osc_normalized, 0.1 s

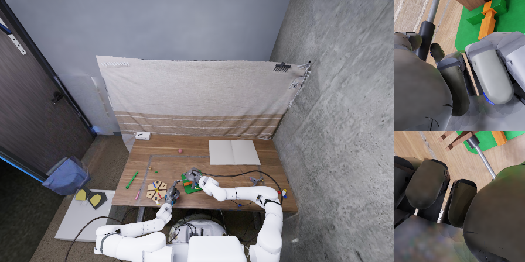R 460 95 221, 7 7 -99, -90 -42 -9, 92, tips -25 -114 238, -28 -220 239, 4 -138 136, 28 -137 128, 36 -151 114. L 493 204 134, 80 -58 18, 25 4 -97, 14, tips -50 156 218, -49 177 219, -24 140 124, -1 144 121, 16 150 113. Camera -42 73 1317, 67 -2 -74, -2 -100 1

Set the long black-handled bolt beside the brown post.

[0.000, 0.000, 0.000, 0.000, 0.000, 0.000, -1.00, 0.000, 0.000, 0.000, 0.000, 0.000, 0.000, 0.000, 0.000, 0.000, 0.000, 0.000, 0.000, 0.000, 0.000, 0.000, 0.004, -0.016, 0.001, 0.000, 0.000, 0.000, 1.00, 0.000, 0.000, 0.000, 0.000, 0.000, 0.000, 0.000, 0.000, 0.000, 0.000, 0.000, 0.000, 0.000, 0.000, 0.000]
